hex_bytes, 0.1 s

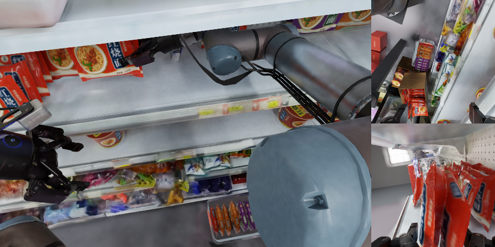R -194 392 496, -94 32 -11, -7 14 99, 63. L -231 409 165, 49 85 19, -38 1 93, 87. Camera 511, -3 84 55, 100 4 0

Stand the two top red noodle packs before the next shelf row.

85380F8EA8167EE80AB887F87FE804800800800000
